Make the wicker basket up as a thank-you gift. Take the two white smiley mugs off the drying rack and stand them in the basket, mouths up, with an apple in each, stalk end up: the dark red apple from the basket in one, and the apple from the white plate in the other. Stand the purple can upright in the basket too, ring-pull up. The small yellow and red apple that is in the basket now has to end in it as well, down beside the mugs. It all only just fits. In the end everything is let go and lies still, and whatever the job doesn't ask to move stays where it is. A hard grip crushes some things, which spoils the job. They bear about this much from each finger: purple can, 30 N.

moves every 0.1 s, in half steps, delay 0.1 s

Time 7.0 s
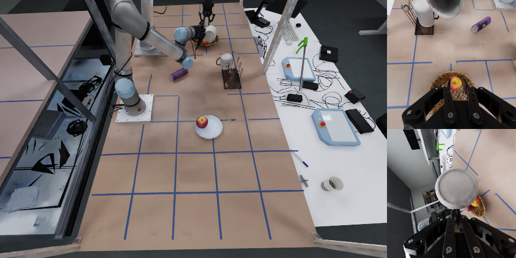C560 R512679574549532581453588494011 L520702623491588453401494508036

R433456664580484548490 L512366484418570454500
R443466632564484540490 L512366484418564448500
R458478588542488526490 L512368484418558444500
R472486554526492516490 L512370486418552442500
R482492530514494508490 L512384488426544446500
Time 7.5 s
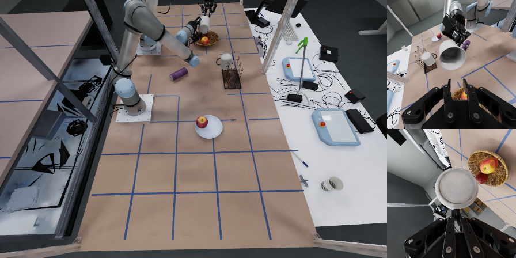C560 R504673597538507592433571522011 L521683620485564424412527540036

R488496516506496504490 L510396490432538452500
R492496508 L508420494448528462500
R494498506 L506440496460520472500
R496498504 L506460498474512482500
R496498502 L504476500486508488500
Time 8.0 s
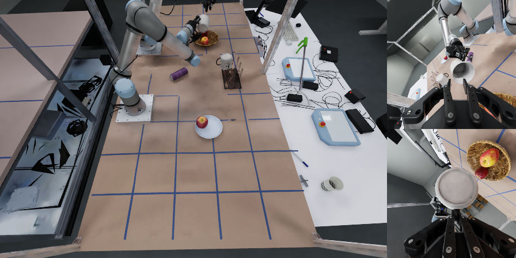C560 R502672600536505593431568524011 L523669618482540410430558541036

L502486500492504494500
L502492500
L500496500
hold
hold
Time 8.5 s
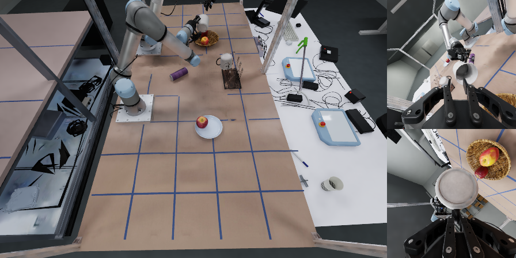C560 R502672600536504593431568523011 L523667618481536409433563539036

hold
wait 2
L498506484
L498514466500502500500
L492528434500504498500
L486536408
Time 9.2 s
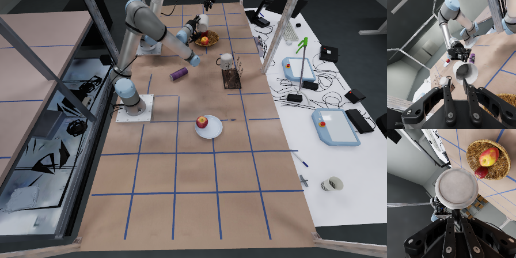C560 R502672600536505593431568523011 L523667617481536409433563539036

L482540400
L480538400
L482530418
L484524438
L490514458500502500464
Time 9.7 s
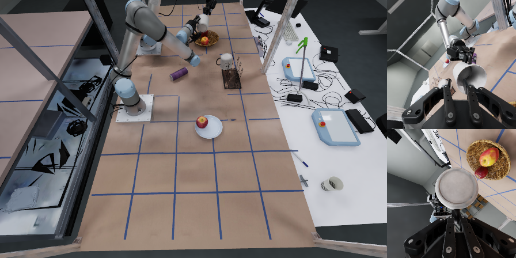C560 R502672600536505593431568523011 L521673603480536409434564540036

L492508474500502500464
L496504486500502500464
L496502492
L498500494500500500476
L498500496500500500491
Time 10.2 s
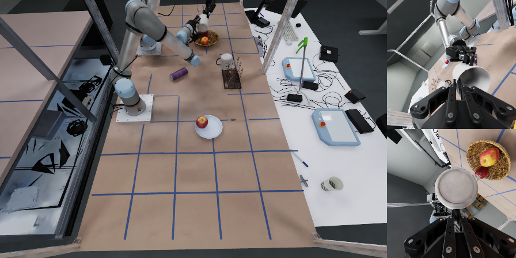C560 R502672600536505593431568524012 L520674600479536409435564541010

L498500496500500500491
L498500496500500500491
hold
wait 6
R500502500500500500537
R500502500500500500537
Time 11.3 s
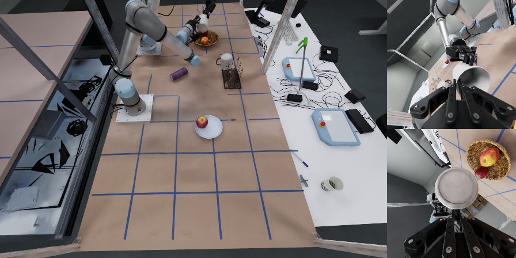C560 R502672600536505593431568524012 L520674600479536409435564541010

R500502500500500500537
R500502500500500500537
R496500488500500500532 L502494520
R490500476500500500516 L504488544
R480500442 L516500570518496510491
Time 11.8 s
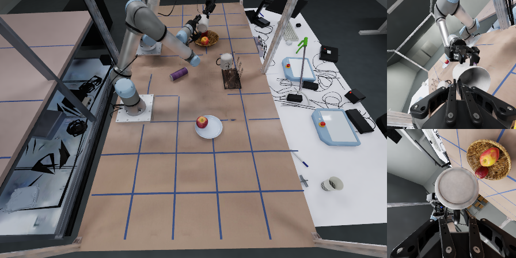C560 R502672600536504593431568524047 L520674600479536409435564541010

R468498410498502498500 L526514590534490520491
R478508390482504490500 L538538594556482532491
R489520380466506482500 L546558596574476542491
R517538382442508470500 L552572594586470546491
R540554388422510460500 L556580592594464548491
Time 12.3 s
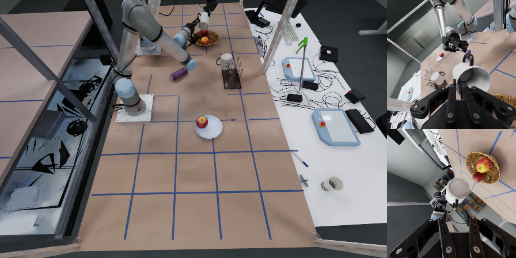C560 R499673587538509592434572520048 L523677611479551417426547548010

R558566392408508454500 L560584590596458544491
R568572394398506452500 L562584590598452540491
R572576394392500454500 L562584590598446532491
R574578394388496456500 L564584590600442526491
R574578392386488460500 L562582590598438518491
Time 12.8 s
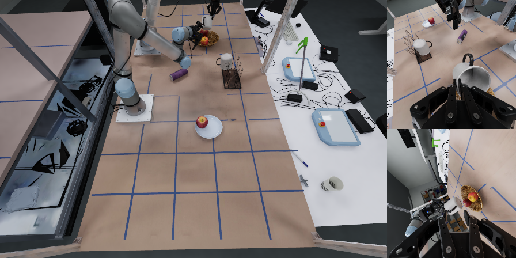C560 R508682571547540579453587485048 L532690625478582446410504543010

R574576392386484464500 L562582588598436512491
R574574392386476470500 L556574580588440508491
R574574394384472477500 L550566572580444504491
R572572396384466485500 L540552558562456502491
R572570396384462491500 L530540544548466500491
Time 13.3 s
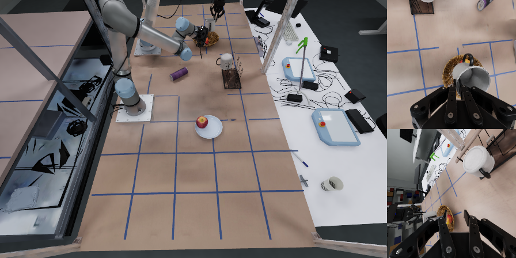C560 R520694555552570549471569433048 L540701637482597484402484509010

R572572396386460498500 L520526528530478500491
R572570396388458504500 L512516518518488500491
R564564406398460508500 L506510510510494500491
R558556416410464510500 L502506506
R544544434430472508500 L502506504
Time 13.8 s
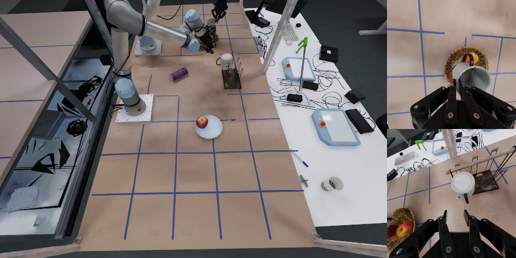C560 R531704540547587513489520403048 L543705641483599498401483495010

R534532450446478508500 L500504502
R520520468466486506500 L500504502
R512512482480492504500
R506508490490494502500
R502504496494498500500
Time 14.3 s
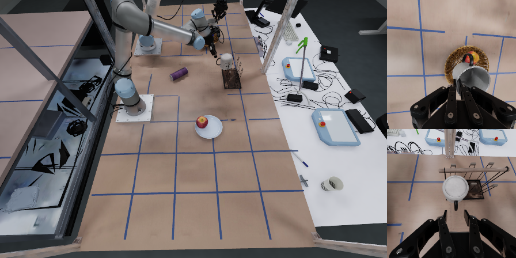C560 R536709533543590494500493400048 L543706641483599499402483495010

hold
hold
hold
hold
hold
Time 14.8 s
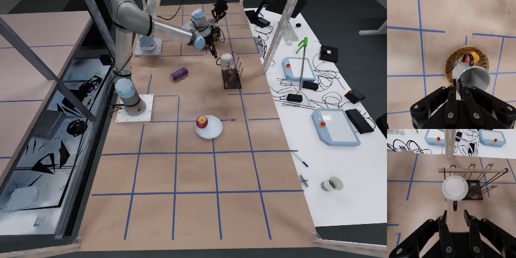C560 R536709533544590492500491400048 L543706641483599499402483495010

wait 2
L498516496502506502491
L496532492504514504491
L496566490504514504491
L498596490504514502491
L498614494502508502491
L500624496
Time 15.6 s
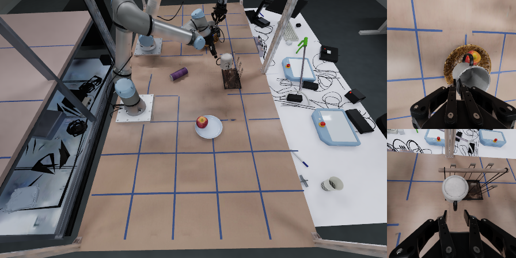C560 R536709533543590492500491400048 L543712640482598501402482500010

L500612498
L500596498
L500570500
L500550500
L500530500
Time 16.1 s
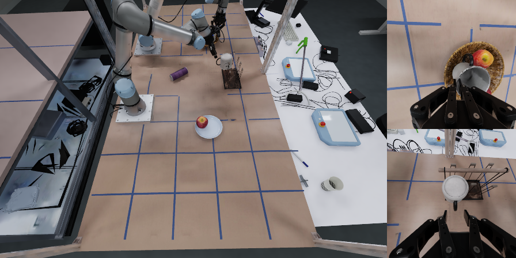C560 R536709533543590492500491400048 L543728640482598502402482501010

L500518500
L500510500502500500517
L500506500502500500517
L500504500502500500517
L500504500500500500517
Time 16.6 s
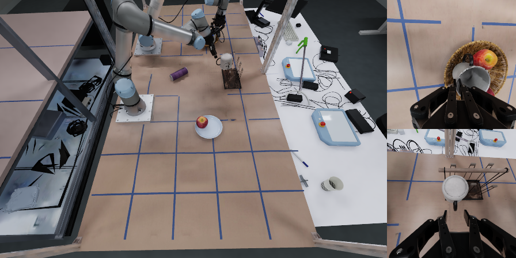C560 R536709533543590492500491400048 L543730640482598502402482501013

L498502500500500500510
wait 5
L504480500
L508464498
L510428502
L512398504
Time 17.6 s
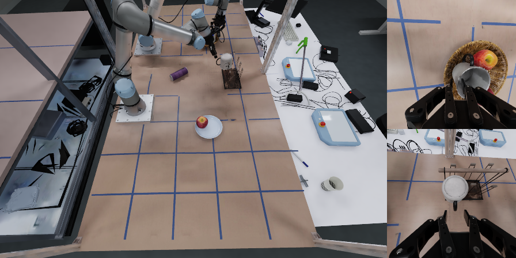C560 R536709533544590492500491400048 L543729640482598502402482501027

L464410534500492490540
L418432564500486482540
L372458593498480474540
L342480611498476470540
L350492603498478472540
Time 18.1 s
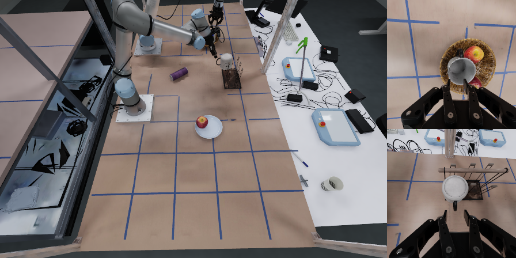C560 R536709533544590492500491400048 L536718647488599501401488496047

L368498589498482476534
L408500560500488484522
L442500536500492490522
L470500520500496494513
L486500510
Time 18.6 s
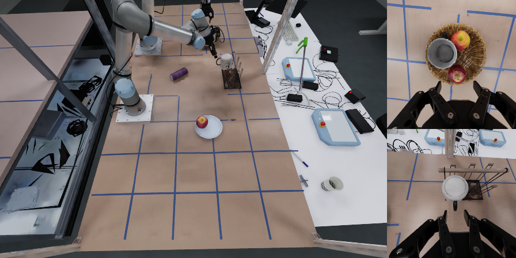C560 R536709533544590492500491400048 L518717658499600500401499488087

L494500504
hold
hold
hold
hold
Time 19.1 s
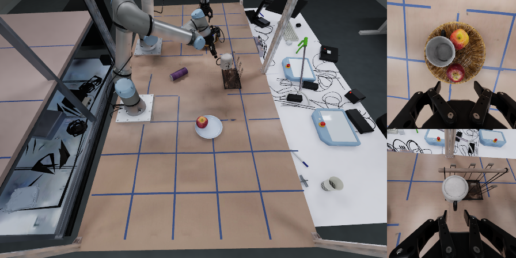C560 R536709533544590492500491400048 L517717659500600500401500487089

hold
R506518496502498498500
R514534494
R526562492504498496500 L500518500
R538586490504498496500 L500536500
R540590490 L500572500
R540586492 L500602498
R532568494 L500614498
